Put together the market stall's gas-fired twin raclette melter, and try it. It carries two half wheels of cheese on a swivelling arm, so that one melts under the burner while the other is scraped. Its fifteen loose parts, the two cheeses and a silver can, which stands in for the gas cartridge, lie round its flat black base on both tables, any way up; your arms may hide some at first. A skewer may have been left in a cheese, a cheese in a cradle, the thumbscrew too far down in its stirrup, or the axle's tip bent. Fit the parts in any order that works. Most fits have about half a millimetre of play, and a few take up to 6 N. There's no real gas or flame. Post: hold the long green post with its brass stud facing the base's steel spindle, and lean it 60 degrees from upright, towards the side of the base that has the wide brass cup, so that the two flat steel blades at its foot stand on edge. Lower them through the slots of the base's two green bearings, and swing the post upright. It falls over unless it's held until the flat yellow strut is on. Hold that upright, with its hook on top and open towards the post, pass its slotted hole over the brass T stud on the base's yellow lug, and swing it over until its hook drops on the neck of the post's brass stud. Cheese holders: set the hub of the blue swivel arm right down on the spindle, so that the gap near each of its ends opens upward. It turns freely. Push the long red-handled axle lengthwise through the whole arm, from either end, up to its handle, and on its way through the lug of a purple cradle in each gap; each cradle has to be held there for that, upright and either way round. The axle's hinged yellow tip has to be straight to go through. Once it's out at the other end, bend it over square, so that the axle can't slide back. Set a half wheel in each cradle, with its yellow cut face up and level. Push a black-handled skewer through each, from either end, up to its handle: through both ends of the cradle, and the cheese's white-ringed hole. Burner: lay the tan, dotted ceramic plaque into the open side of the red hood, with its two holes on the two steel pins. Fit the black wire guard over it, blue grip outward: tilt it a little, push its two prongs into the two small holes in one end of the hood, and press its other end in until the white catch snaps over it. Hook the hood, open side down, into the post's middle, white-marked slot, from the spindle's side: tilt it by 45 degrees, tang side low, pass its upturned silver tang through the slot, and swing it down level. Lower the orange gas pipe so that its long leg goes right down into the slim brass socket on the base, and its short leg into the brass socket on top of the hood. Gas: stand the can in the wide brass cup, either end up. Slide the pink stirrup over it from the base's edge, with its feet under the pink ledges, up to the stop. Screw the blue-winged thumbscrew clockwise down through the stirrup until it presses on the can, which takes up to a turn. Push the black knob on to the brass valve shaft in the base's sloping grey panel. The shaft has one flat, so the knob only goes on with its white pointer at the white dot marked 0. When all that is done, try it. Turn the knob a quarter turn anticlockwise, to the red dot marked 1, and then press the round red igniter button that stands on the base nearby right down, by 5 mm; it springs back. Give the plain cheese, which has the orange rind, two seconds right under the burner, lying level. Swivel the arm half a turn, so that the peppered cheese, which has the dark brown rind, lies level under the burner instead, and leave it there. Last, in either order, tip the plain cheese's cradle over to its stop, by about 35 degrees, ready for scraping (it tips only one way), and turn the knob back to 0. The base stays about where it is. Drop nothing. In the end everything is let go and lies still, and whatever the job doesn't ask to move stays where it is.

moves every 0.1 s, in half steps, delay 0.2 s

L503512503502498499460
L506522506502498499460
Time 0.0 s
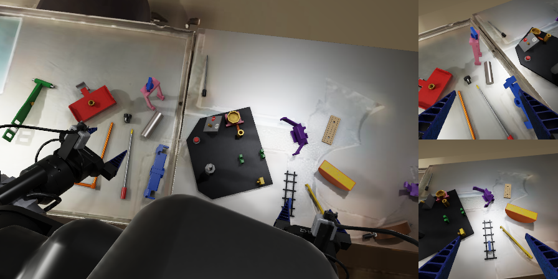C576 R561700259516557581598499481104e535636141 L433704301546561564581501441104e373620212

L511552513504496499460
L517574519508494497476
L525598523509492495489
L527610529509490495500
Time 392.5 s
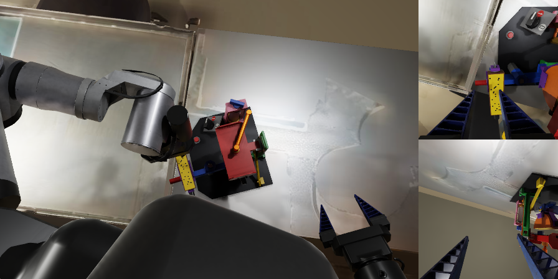C576 R576693261491560580407524472079e587610151 L476700287501600499596499526040e411615299

R503502497 L517500481500498500500
L505500490
L501500496
hold
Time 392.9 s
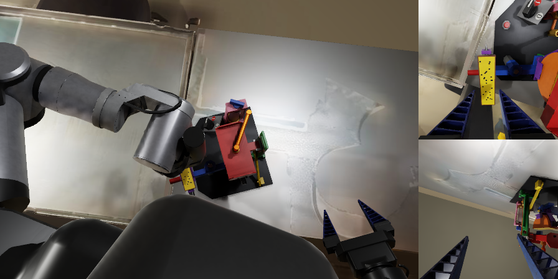C576 R578692258491560579407524472079e587607150 L482700282501600500596499530040e418618301

hold
L499510498
L499520498
L499530498501498502500
L499534498
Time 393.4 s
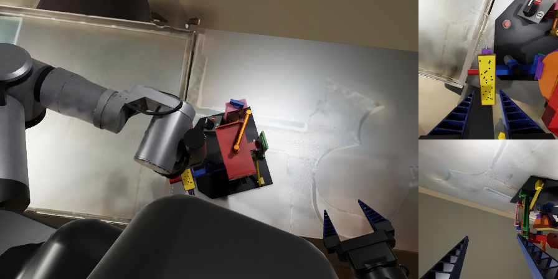C576 R578692258492560579407524472079e587607150 L482701282500600500596500529040e419619301

L501534497
L500532500
L500526500
L500522500
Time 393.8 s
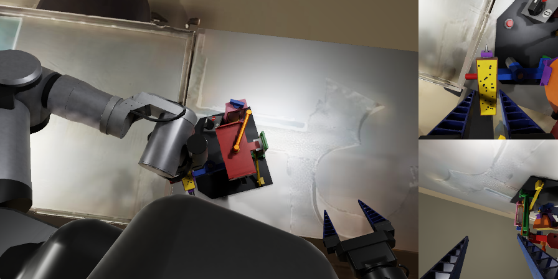C576 R578692258492560579407524472079e587607150 L482706282500600501595500530040e420622300

L500514500
L500506500
hold
hold
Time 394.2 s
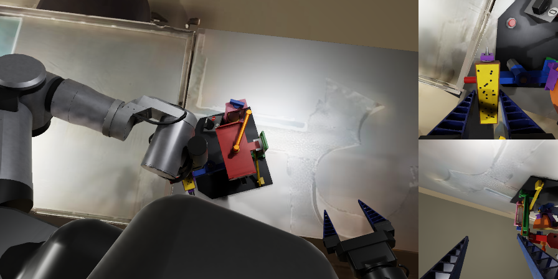C576 R578692258492560579407524472079e587607150 L482710282499600501595501530040e420624299

L503502501500500500460
L500500500500500500460
L500500500500500500470
L500500500500500500470
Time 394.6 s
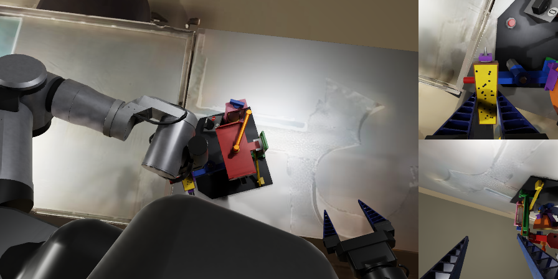C576 R578692258492560579407524472079e587607150 L482711282499600500595500530030e420624299

L500500500500500500470
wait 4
L500500494500490500490
L502500489500482500490
L506500481500474500490
L509500476500466500490
L512498475500464500490
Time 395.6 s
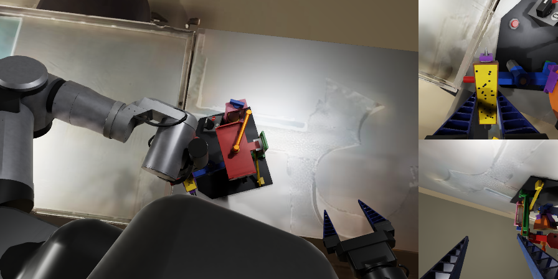C576 R578692258492560579407524472079e587607150 L482711280499600501592501540030e420625299

L513498476500464500490
L514500478500466500490
L516500480500466500490
L517500481499464498490e509530484
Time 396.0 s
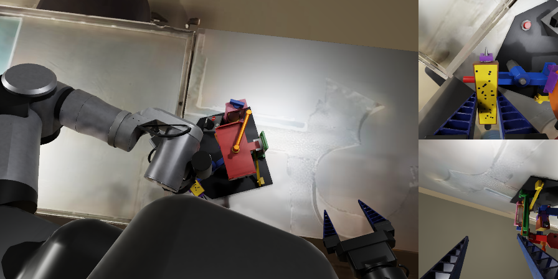C576 R578692258492560579407524472079e587607150 L484711276498600501577501564030e422629297

L517500481499464498490e509530484
L519498483500464500490
L520498485500464500490
L521500488500464500490
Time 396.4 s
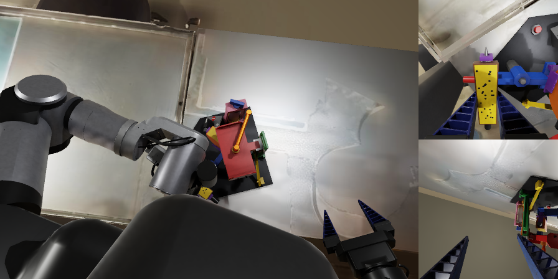C576 R578692258492560579407524472079e587607150 L488711273499600500556500583030e425635294

L519500489500464500490
L520500491500464500490
L521500493500464500490e523502500
L523500494500462500490e524498502
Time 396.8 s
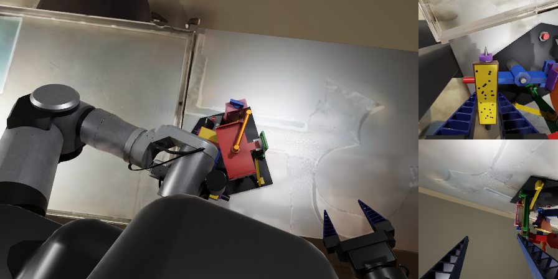C576 R578692258492560579407524472079e587607150 L492711270499600500532500595030e429639292

L524500496500464500490
L523500498500464500490
L523500500500464500490
L524500502500464500490e524496502
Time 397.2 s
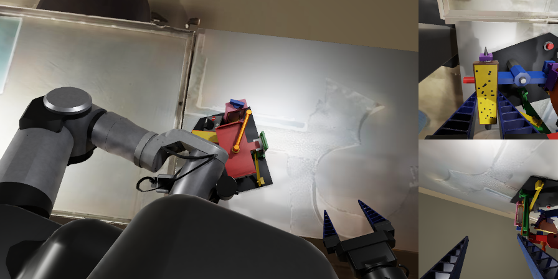C576 R578692258492560579407524472079e587607150 L497711269499600500504500600030e434640291

L523500505500462500490e523492507
L523500507500464500490
L523500507500464500490
L522500509500464500490
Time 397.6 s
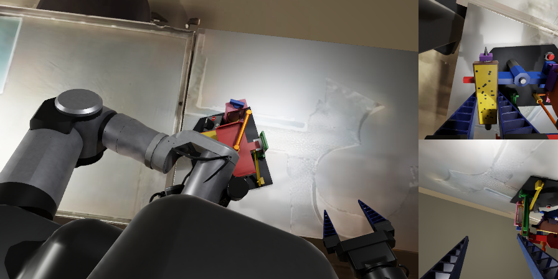C576 R578692258492560579407524472079e587607150 L502711269499600500476500597030e439641291

L520500510500464500490
L515500507500472500490
L508500506500482500490
L504500505500492500490
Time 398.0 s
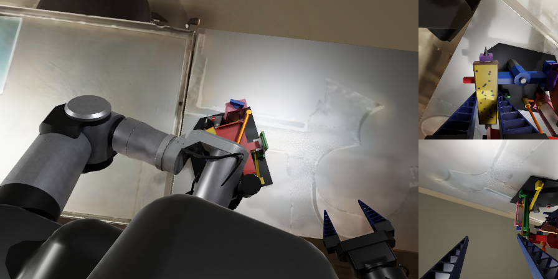C576 R578692258492560579407524472079e587607150 L506711271499600499452500588030e442643289

hold
hold
hold
L500500500500498500514
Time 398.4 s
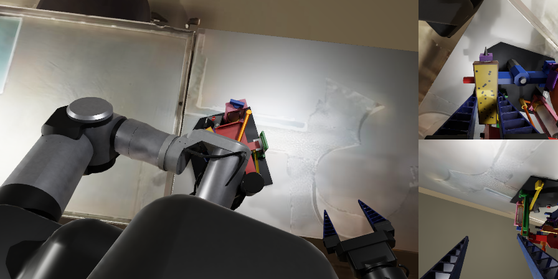C576 R578692258492560579407524472079e587607150 L507711271499600499447500585030e443644288

L500500500500498500511
L500500500500500500509
hold
hold
hold
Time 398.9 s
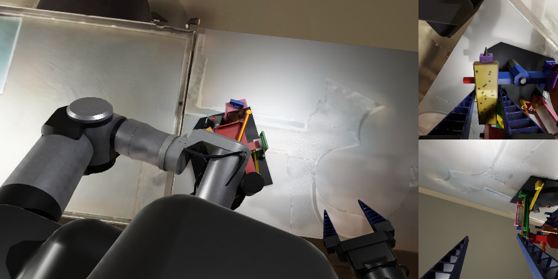C576 R578692258492560579407524472079e587607150 L507711271499600499447500585040e443644288

L500488500
L500476500
L504450499
L503430501
L488428519
L470432536
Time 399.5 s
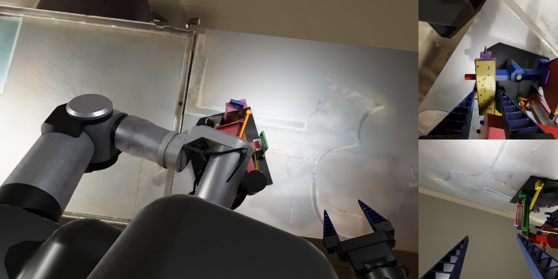C576 R578692258492560579407524472079e587607150 L506706271498600499447500585040e444642289

L450430557e446438546
L441426567e430424548
L433434580
L428444580
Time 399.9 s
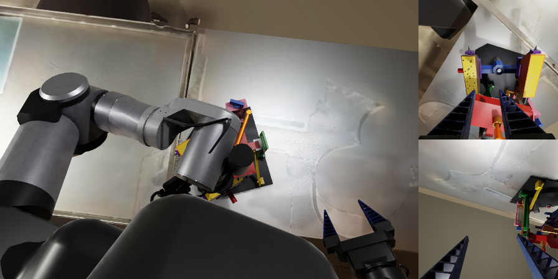C576 R578692258492560579407524472079e587607150 L498690280498600498447501585040e436632296

L431466575
L437482568e416438502
L447496554e432440500
L456502549
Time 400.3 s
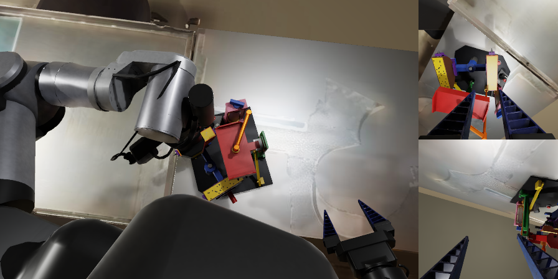C576 R578692258492560579407524472079e587607150 L483680296499600499448501585040e419621300

L471506527
L481506517
L492502507e487480500
Le494482502
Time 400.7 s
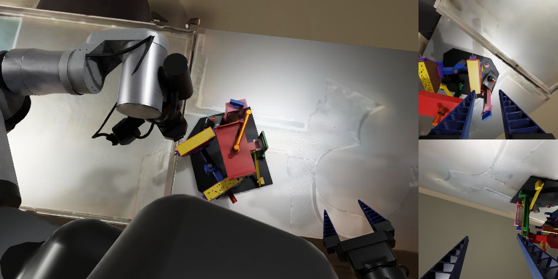C576 R578692258492560579407524472079e587607150 L475680305499600500447500585040e409614299

hold
hold
hold
L518510496e514508504
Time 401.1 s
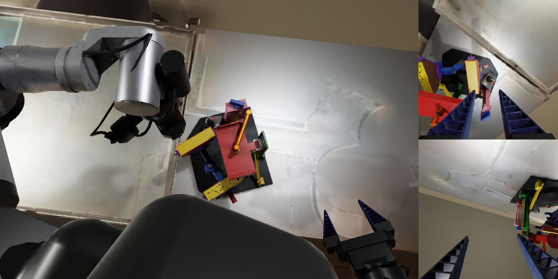C576 R578692258492560579407524472079e587607150 L475680305499600499447500585040e408612299

L554526486499498498500e548528511
L581538472e577540514
L565532473e567532509
L528514488e531512504
L504502499
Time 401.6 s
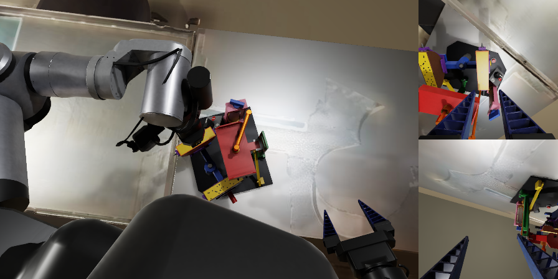C576 R578692258492560579407524472079e587607150 L486686302501600499447501584040e418617301

hold
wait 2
L500510500
L500520500
L499540498
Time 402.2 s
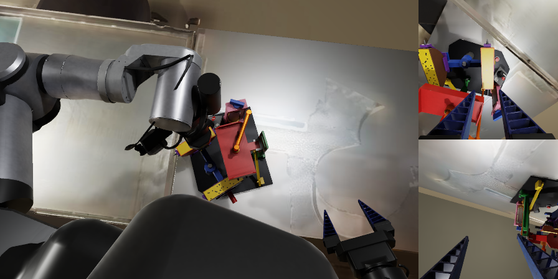C576 R578692258492560579407524472079e587607150 L488687301500600499447501584040e421618301

L499556498e501514496
L499556496e501512496
L498546501
L499532498
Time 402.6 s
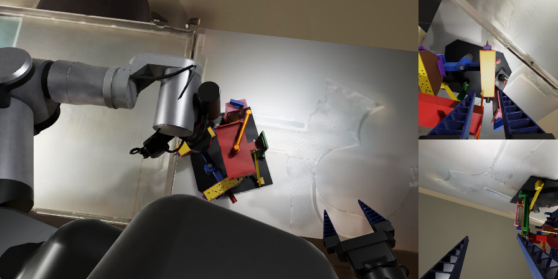C576 R578692258492560579407524472079e587607150 L488696301500600499446501584040e421621300

L499524498
L500512500
L499504498
hold
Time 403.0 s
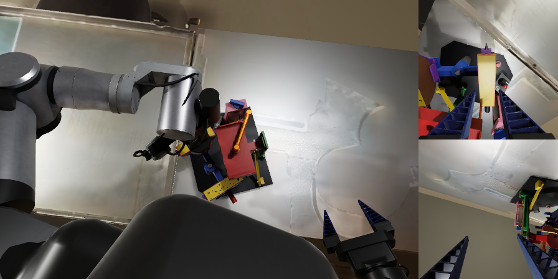C576 R578692258492560579407524472079e587607150 L488701301500600499446501584040e421623300

hold
L500514500
L502526499
L499536498500502500500
L500538500
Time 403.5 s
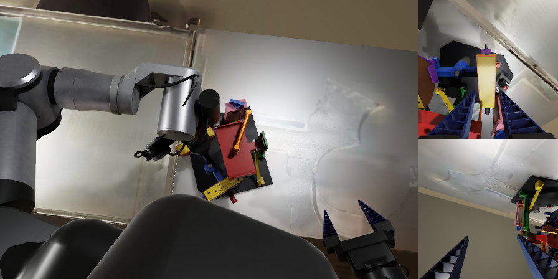C576 R578693258492560579407524472079e587607150 L488703301500600499447501584040e421624299

L499538498
L500538500
L499532498
L497526499
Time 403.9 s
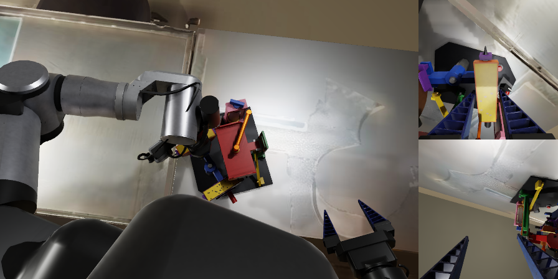C576 R578693258492560579407524472079e587607150 L488710301500600500447501585040e422627298

L500514500
L500504500
hold
hold
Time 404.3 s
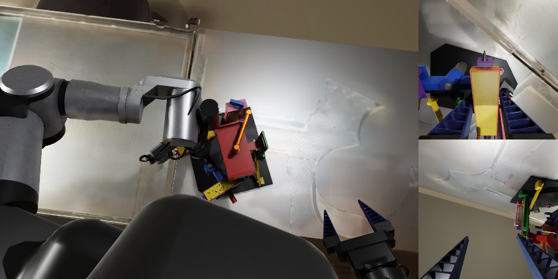C576 R578693258492560579407524472079e587607150 L488715301500600499447501585040e422630297

L502500499498502501460
L502500499498502501460
L501500502500500500471
L500500500500500500470
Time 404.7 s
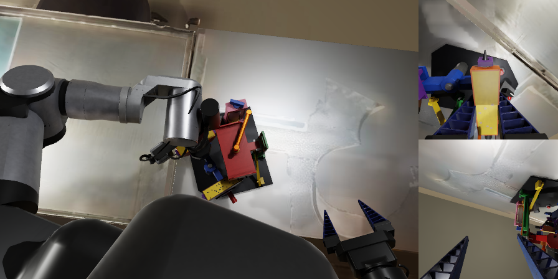C576 R578693258492560579407524472079e587607150 L488715301500600499448501585030e423630297

L500500500500500500470
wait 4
L495500498500490500490
L492500494500482500490
L485500488500474500490
L481500483500466500490
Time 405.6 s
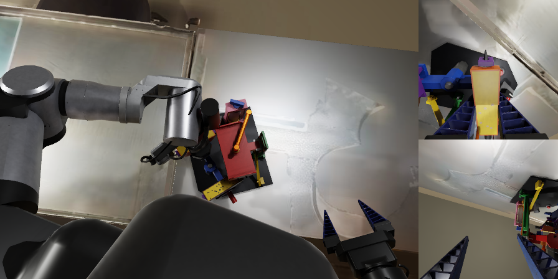C576 R578693258492560579407524472079e587607150 L488715301500600499443501582030e422630297

L481500481500466500490
L483500481500466500490
L485500480500466500490e485536474
L486500477500466500490e484544467
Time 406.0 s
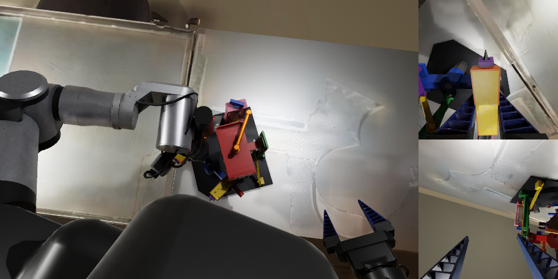C576 R578693258492560579407524472079e587607150 L485715298501600499425501566030e419632294

L488500477498464501490
L490500476498466501490
L489500474497464499490e508596400
L491500474497462499490
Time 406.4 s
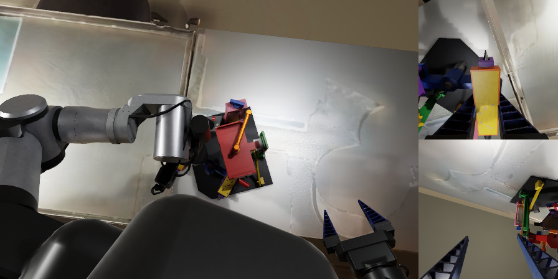C576 R578693258492560579407524472079e587607150 L482715294500600500410500544030e417643286

L493500473497462499490
L496502476499466496490e518548418
L497504484499480496490e506524451
L499502492499494498490
